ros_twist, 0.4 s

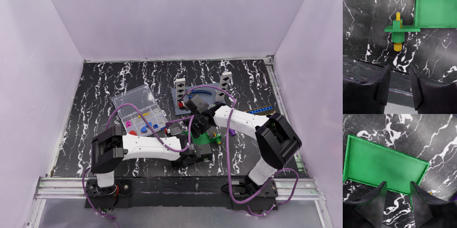R 244 -86 51, 27 22 -94, 65 -76 1, 41. L 95 -3 63, 38 13 -91, 34 -94 1, 32. Camera -186 13 939, 51 2 -86, 1 -100 -2

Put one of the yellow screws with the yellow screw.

right_twist: {linear: {x: 0.000, y: 0.001, z: 0.001}, angular: {x: 0.00, y: 0.00, z: 0.00}}
right_gripper: {position: 0.042}
left_twist: {linear: {x: 0.000, y: 0.000, z: 0.000}, angular: {x: 0.00, y: 0.00, z: -0.01}}
left_gripper: {position: 0.031}
